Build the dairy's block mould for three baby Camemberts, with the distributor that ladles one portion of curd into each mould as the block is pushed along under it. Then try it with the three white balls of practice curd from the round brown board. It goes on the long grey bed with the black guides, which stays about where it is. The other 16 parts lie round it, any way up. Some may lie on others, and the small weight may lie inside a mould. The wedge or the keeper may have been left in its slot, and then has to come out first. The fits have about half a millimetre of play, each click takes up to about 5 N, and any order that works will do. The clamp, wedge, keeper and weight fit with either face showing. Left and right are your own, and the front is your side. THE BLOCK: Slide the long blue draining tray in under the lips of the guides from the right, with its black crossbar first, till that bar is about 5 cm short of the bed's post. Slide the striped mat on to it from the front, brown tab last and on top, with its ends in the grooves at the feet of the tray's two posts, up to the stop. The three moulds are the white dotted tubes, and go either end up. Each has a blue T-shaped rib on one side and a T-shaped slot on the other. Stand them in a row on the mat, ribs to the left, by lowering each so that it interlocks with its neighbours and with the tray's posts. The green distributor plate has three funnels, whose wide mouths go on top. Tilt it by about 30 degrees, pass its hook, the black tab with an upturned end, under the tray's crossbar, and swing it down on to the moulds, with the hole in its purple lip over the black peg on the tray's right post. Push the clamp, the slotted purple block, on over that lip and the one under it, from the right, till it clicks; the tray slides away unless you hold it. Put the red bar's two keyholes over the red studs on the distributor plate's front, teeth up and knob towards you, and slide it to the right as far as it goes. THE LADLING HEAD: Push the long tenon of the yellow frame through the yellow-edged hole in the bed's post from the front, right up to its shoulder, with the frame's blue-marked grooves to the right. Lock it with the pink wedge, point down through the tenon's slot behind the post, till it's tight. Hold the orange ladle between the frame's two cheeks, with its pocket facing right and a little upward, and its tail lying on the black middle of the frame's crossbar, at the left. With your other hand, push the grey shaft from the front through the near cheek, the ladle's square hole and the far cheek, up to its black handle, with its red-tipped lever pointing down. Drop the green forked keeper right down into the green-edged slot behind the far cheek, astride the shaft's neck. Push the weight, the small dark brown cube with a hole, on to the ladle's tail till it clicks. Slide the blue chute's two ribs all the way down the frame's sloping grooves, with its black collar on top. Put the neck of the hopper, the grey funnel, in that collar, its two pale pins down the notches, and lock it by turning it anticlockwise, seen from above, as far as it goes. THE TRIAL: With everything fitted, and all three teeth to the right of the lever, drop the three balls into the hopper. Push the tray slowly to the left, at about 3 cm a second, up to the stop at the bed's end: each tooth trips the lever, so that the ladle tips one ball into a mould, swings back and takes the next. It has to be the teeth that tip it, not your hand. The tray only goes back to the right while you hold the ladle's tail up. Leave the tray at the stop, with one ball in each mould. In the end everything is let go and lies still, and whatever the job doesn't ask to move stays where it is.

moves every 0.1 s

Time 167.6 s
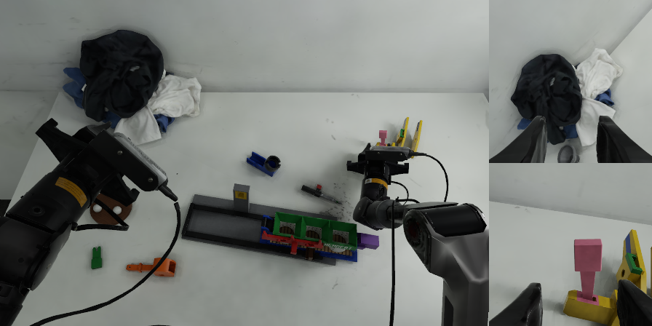C555 R590679390535516592591469471040 L450600333509537593568566468029

R504498501 L458523471500481468500
R503499501 L459529470500481468500
R502499501 L463538468500480468500
L465543467500479469500
L470547468501479471500
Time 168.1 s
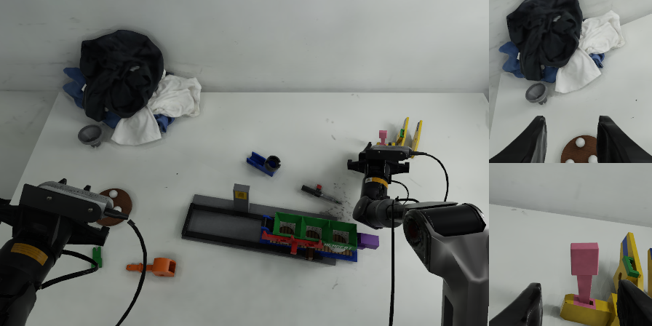C555 R590678391536515592590469470040 L435614320498540592593535487029

L473547469502480473500
L480538476503483478500
L485529482503487482500
L490516489504490487500
L493511493504493490500
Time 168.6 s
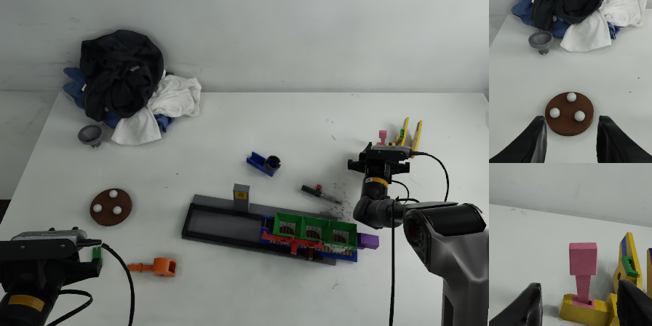C555 R590678391536515592590469470040 L426631309488543589599508509029

L495504497504495494500
L497499500504497497500
L498495501504498498500
L498494502504498499500
L497494502504498499500
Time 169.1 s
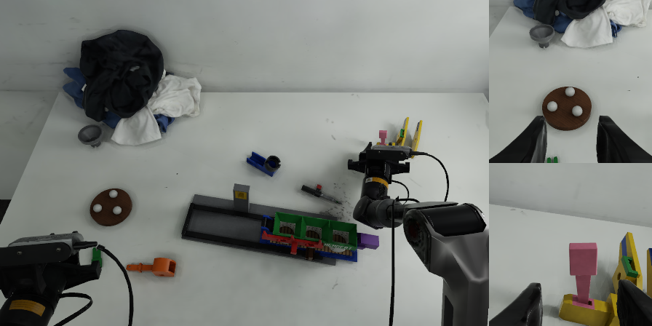C555 R590678391536515592590469470040 L426633308487543589599504512029

L498494502504499500500
L499496501504500500500
L499498501
hold
hold
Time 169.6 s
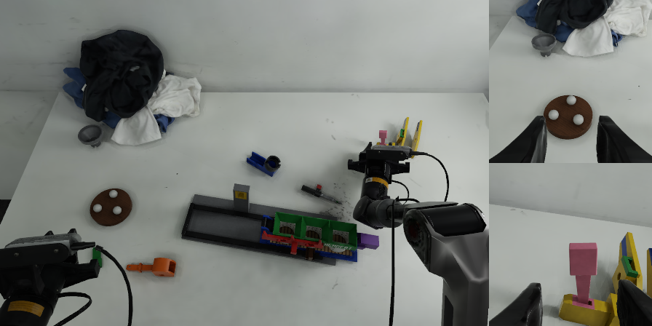C555 R590678391536515592590469470040 L426631309487540591599504512029

hold
R502503502
R503505505499501501500
R505506507499502501500
R505506508
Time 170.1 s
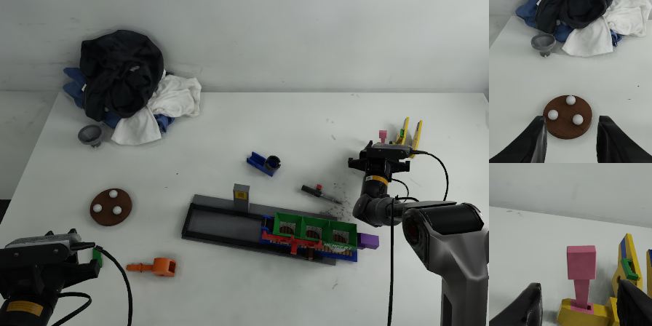C555 R591678392537514592590469469040 L426631309487540591599504512029

R505506509
R505506510
R505506511
R505506512
R504506512
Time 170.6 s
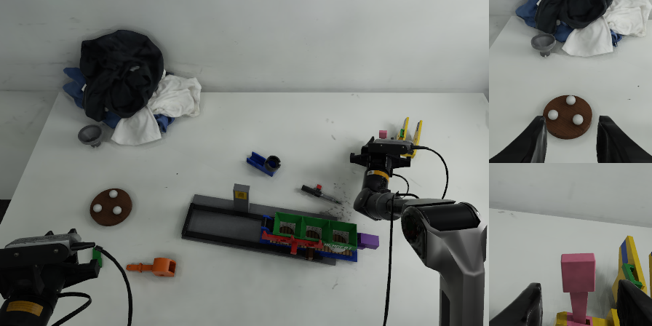C555 R594680397538515591590470467040 L426631309487540591599504512029

R504505512
R502505510
R502505508
R500504506
R500504504
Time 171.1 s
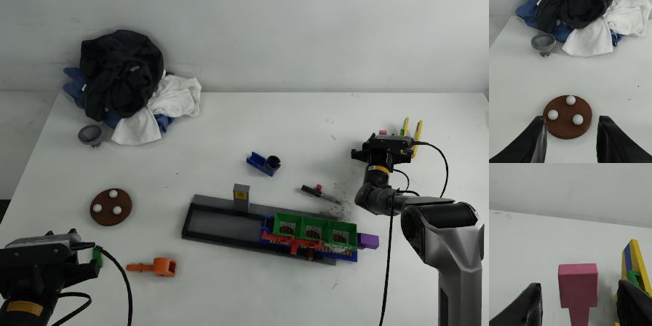C555 R595680400538515591590470467040 L426631309487540591599504512029

R499503502
R499503501
R498503500499499500469
R498503500499499500468
R499503500499500500481
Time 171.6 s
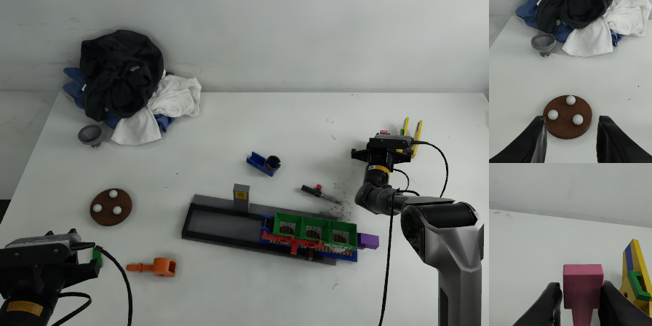C555 R596681401538515591590470468019 L426631309487540591599504512029

R499502500499500500491
R499502500499500500491
R499502500500500500491
R499502500
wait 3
R498496501
R497491502501500500490
R496489502
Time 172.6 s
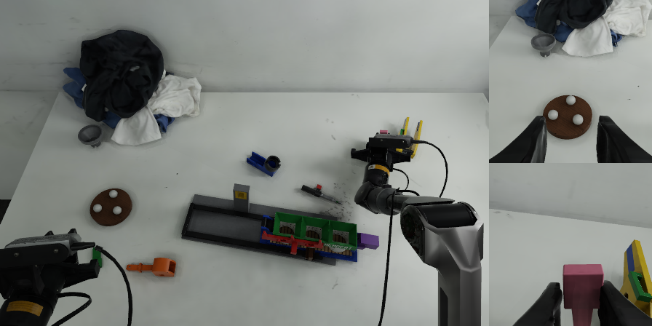C555 R596681401538515591590469468019 L426631309487540591599504512029

R496487502
R496485502
R496483502
R495480502
R495478502
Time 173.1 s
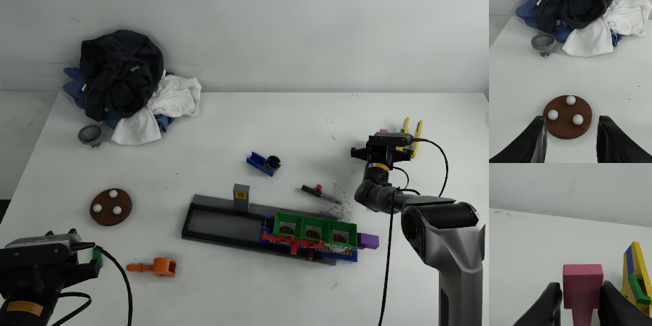C555 R595680401539517591589469468019 L426631309487540591599504512029

R495478502
R496478502
R496479502
R495479502
R495479502
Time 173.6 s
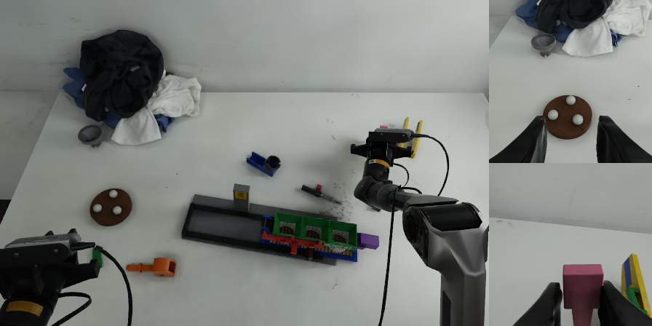C555 R594676401539517591589469468019 L426631309487540591599504512029

R495478503
R495478503
R495478502
R495478502
R496478502
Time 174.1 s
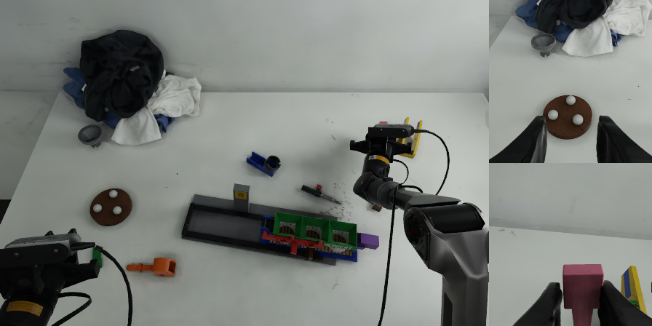C555 R593673402539517591589469468019 L426631309487540591599504512029

R496481502
R497484501
R497486501
R498487501
R498487501
R498486501
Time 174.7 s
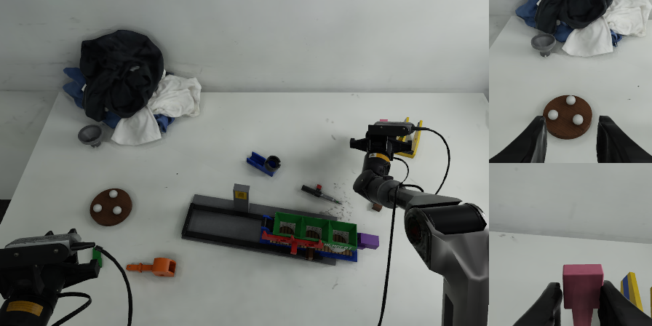C555 R593671402539516591589469468019 L426631309487540591599504512029

R498489501
R499493501
R499497500
hold
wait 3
R500495500498499499490
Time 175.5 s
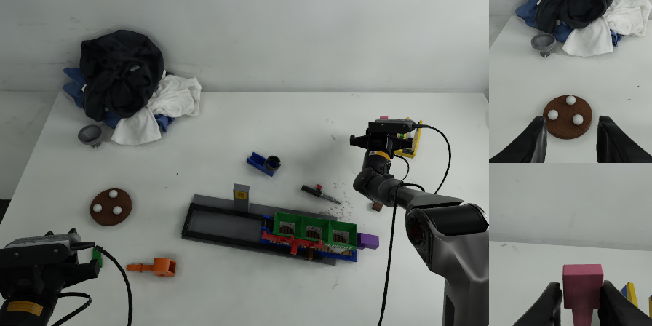C555 R592668402538515591589469467019 L426631309487540591599504512029

R500489500497498498490
R495493499493494496490
R491500498490491494490
R487509495486488491490
R487516491482486489490
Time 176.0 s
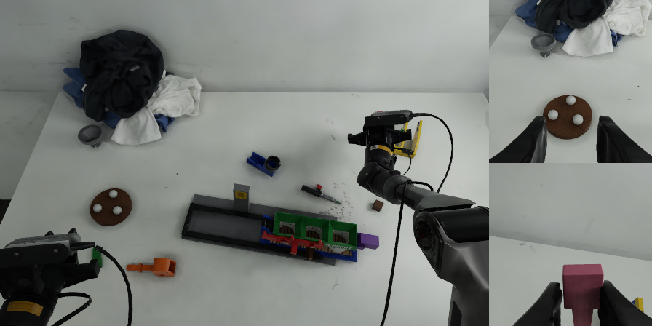C555 R587665402529521593590461481019 L426631309487540591599504512029

R486520484479483486490
R485521479477481485490
R485521472476480483490
R486521466475479482490
R489521460475479482490
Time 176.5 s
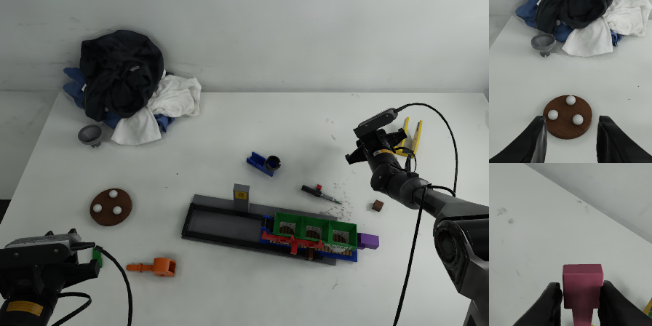C555 R580670393511545589580443519019 L426631309487540591599504512029

R491520455476479482490
R495519451476479481490
R497519447476478481490
R501518444476478481490
R504518442476478481490
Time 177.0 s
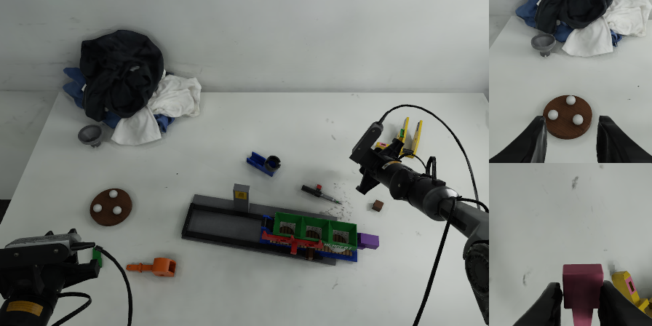C555 R576673376500566575556438555019 L426631309487540591599504512029

R508518441476479481490
R511518440476479481490
R515519439476480481490
R519520439475480481490
R522521440473480481490
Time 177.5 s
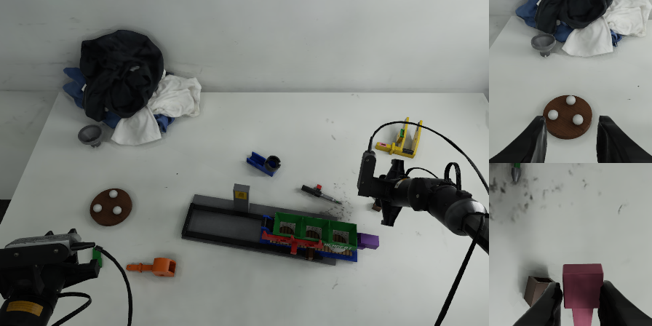C555 R579677352500587550516451585019 L426631309487540591599504512029

R525522441472481482490
R528523443471482483490
R529524445471483484490
R527522453473486487490
R525520459475489489490
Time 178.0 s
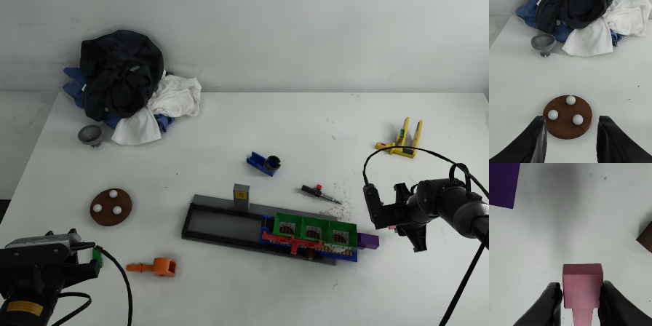C555 R588682334511597520486481597019 L426631309487540591599504512029

R521522468479492492490
R517523477484495494490
R512522486490497496490
R508521492494499497490
R506516494496500498490
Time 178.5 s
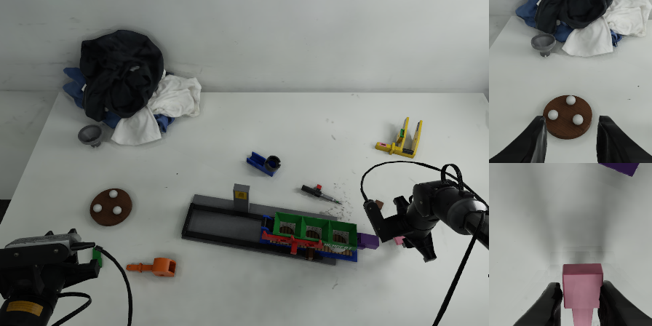C555 R592688329517598508477496597019 L426631309487540591599504512029

R505513493496501499490
R503510493497501500490
R503509493497502500490
R503509493497502500490
R503509492497502500490
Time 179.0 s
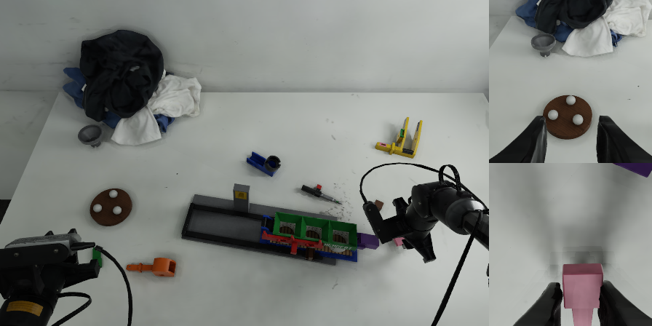C555 R593690328517598507477497597019 L426631309487540591599504512029

R503507493497501500490
R503504496
R502502498
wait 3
R500502500
R500503500
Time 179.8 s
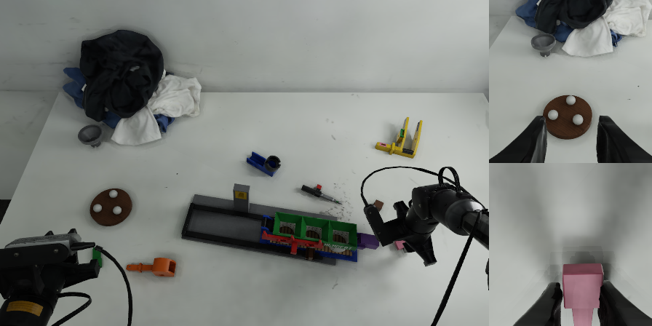C555 R593691327517598505478499598019 L426631309487540591599504512029

R500504500500500501490
R499505500
R499505500500500502490
R498505500
R498503501
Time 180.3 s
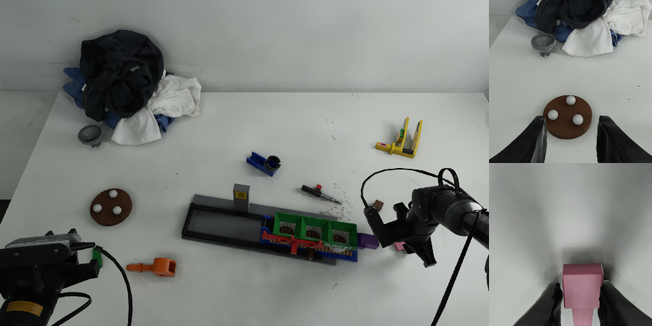C555 R594693327516599504478499598019 L426631309487540591599504512029

R500500500500500500490
hold
R500499500
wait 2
R499498500
R499499499
R500499500
R499499501501500500515
R499499500500500500515
R500499500500500500511
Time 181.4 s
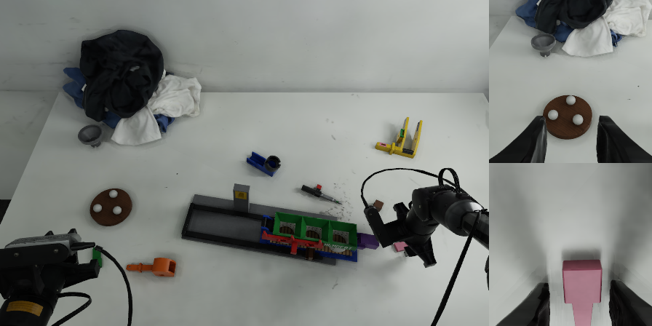C555 R594692327516599504478499598032 L426631309487540591599504512029

hold
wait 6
R498491499
R496483498
R493473501501501501500
R491467504503503501500
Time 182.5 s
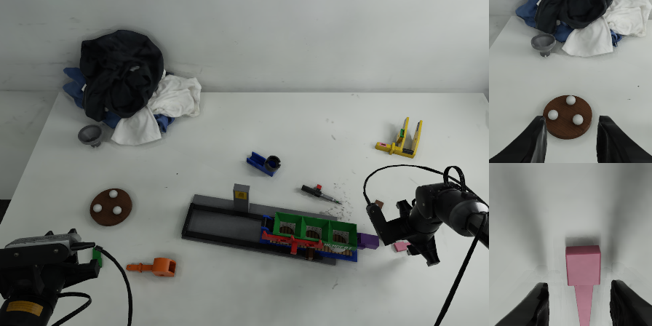C555 R593687326517598505479498598033 L426631309487540591599504512029

R491472518511508504500
R491480530517513506500
R492485539522518508539
R492485547526521509539
R494484549527522511525
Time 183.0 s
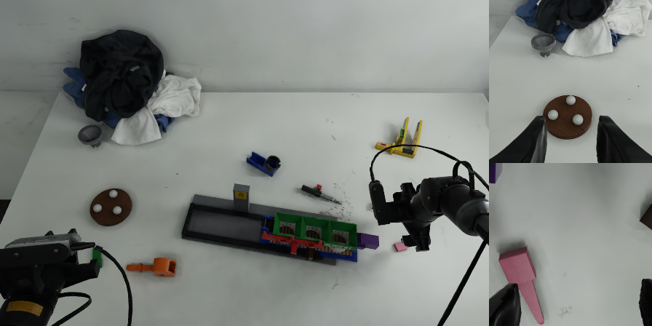C555 R590681337512596524499476597068 L426631309487540591599504512029

R495483548527523512506
R497483546526523513500
R499483545526523514500
R501485542524523515500
R502488540523523517500
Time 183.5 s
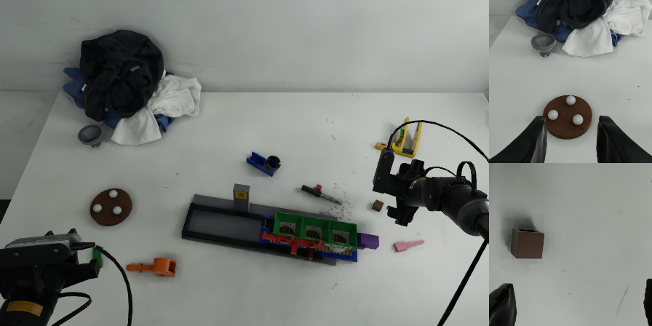C555 R589675355508584553533447578071 L426631309487540591599504512029

R504492537522523518500
R505493536521523518500
R508494535521522519500
R509494535521522520500
R512495534521521520500
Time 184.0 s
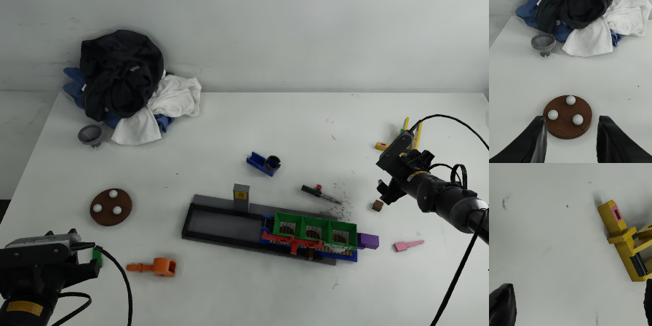C555 R591673368509569572566442547071 L426631309487540591599504512029

R514496532521521521500
R516497531521521522500
R517498531521520521500
R519499531522520521500
R521498532523520521500
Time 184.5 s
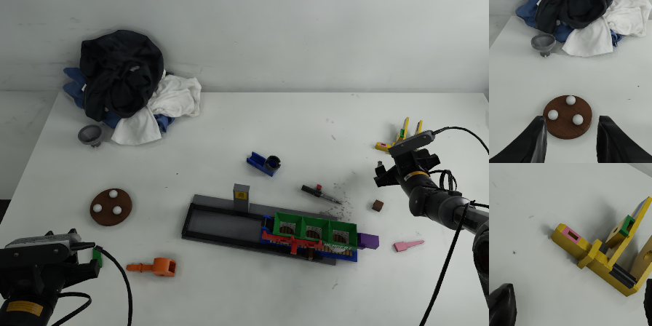C555 R597675379514552584589456512071 L426631309487540591599504512029

R524498532524520521500
R526499531525519521500
R526500529525517520500
R526501527524516518500
R523499522522513515500
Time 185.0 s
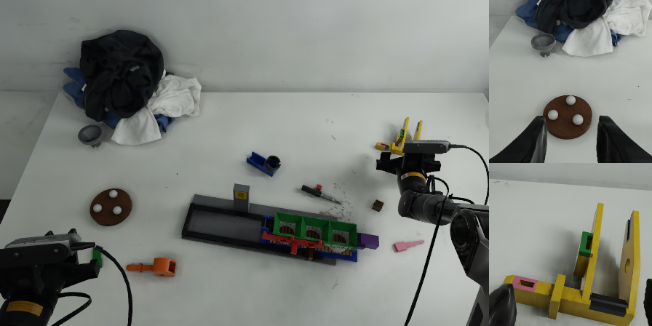C555 R606679390525532591596483480071 L426631309487540591599504512029

R520498518520511513500
R517496516517508510500
R515495516515506508500
R513496515511504505500
R511496515508503503500
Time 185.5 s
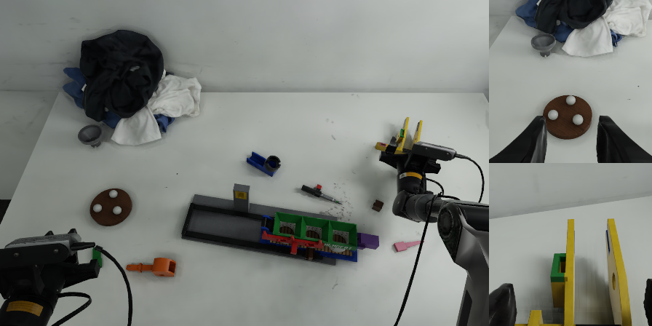C555 R611681395531520593595499468071 L426631309487540591599504512029

R507496511505502501500
R504495507504501500500
R503495504
R502495503
R502494503
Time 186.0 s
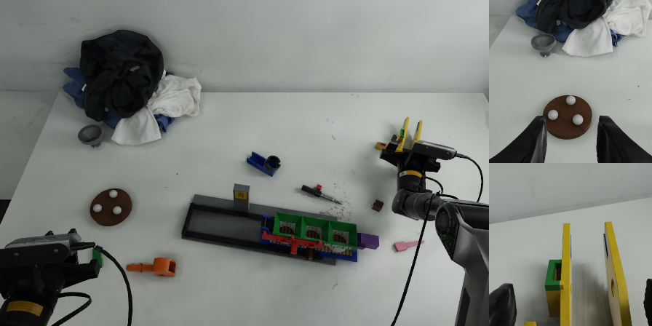C555 R612681397532519593594501467071 L426631309487540591599504512029

R502494503
R502495502
R501497501
hold
hold
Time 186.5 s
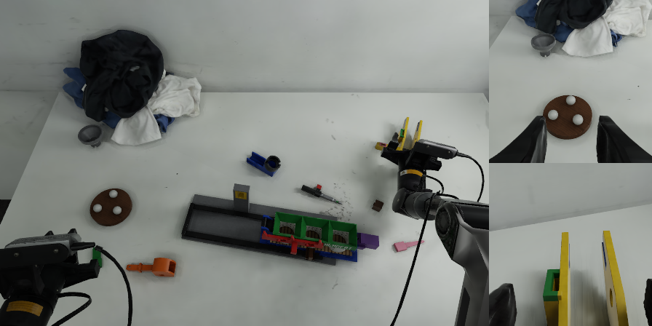C555 R613680397533517593594501467071 L426631309487540591599504512029

hold
hold
R502500504499500501500
R504501507
R506503512
R506506515
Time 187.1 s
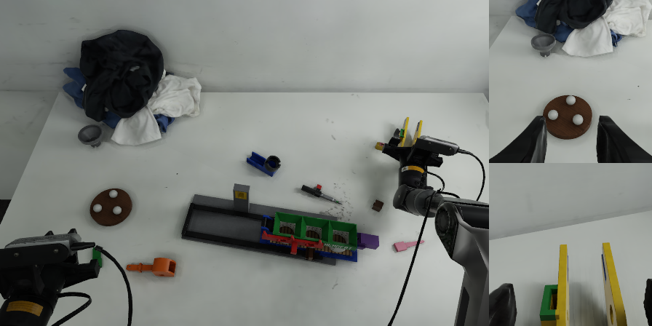C555 R614679400533515593594502466071 L426631309487540591599504512029

R506509517
R506509517
R505508513
R503507509497500500500
R501506505497500499500
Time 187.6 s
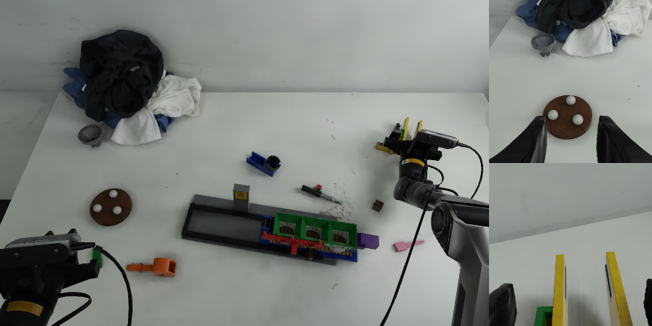C555 R616680406533515593594503466071 L426631309487540591599504512029

R500505503497500499500
R500505501
R500505500
R499505500497500500470
R499505500497500500470
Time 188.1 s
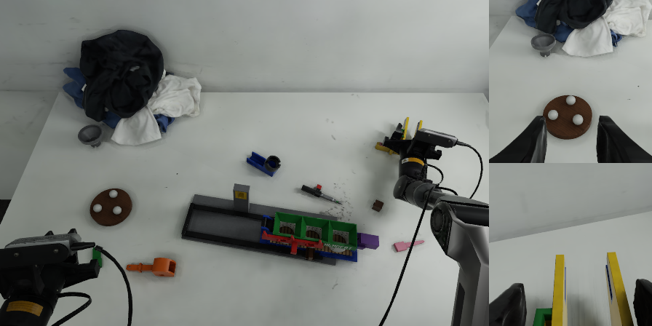C555 R617681407533516593594502466059 L426631309487540591599504512029

R499504500498500500482
R499503500499500500490
R499503500499500500490
R499503500499500500490
R499503500
R499502499
R499502499
R499502499
R499502499
R499502500
R499502499
hold
R499502500
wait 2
R500490500501500500490
R501479501
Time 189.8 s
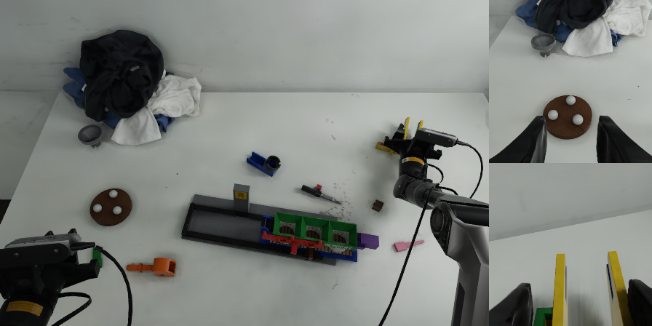C555 R617681407533517593594501466052 L426631309487540591599504512029

R501472500
R501465500
R502455501505501500490
R502448502506501500490
R494445505507500499490
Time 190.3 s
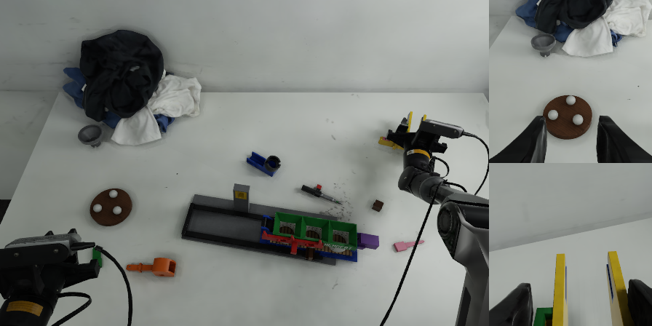C555 R617673407533520592594501466052 L426631309487540591599504512029

R486445508507499499490
R470450514508498498490
R456452519509496498490
R445445520511495497490
R440437517512495498490
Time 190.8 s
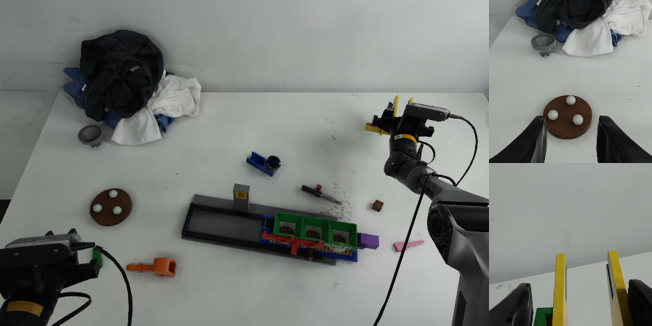C555 R604664411530517594595499470052 L426631309487540591599504512029

R441428512514496498490
R442422507515496499490
R444420502515496500490
R445420498515496501490
R443424495514496502490
